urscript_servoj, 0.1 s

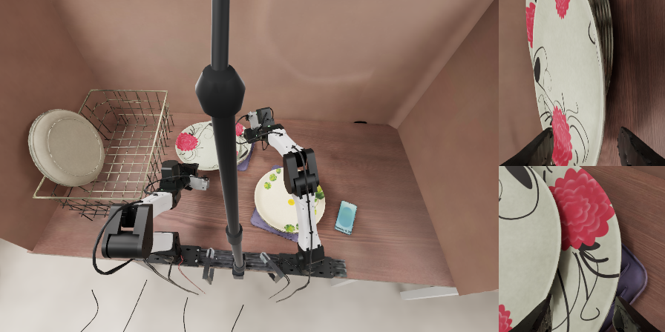R joints 21 133 108 -23 -15 -5, 553 9 102, 51 46 -72, 55 -83 -14, 36. L joints 2 73 20 20 16 99, 340 220 99, 82 -23 -53, -52 12 -85, 43. Camera -180 -30 964, 54 2 -84, 8 -100 2
servoj([0.3684, 2.3244, 1.8922, -0.4071, -0.2590, -0.0866]) # right
rq_move(159) # right
servoj([0.0333, 1.2778, 0.3431, 0.3525, 0.2832, 1.7217]) # left
rq_move(142) # left

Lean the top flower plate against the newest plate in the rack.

servoj([0.2635, 2.1440, 1.6683, -0.3769, -0.3537, -0.1915]) # right
rq_move(183) # right
servoj([0.0358, 1.3012, 0.3455, 0.3437, 0.2980, 1.7344]) # left
rq_move(143) # left
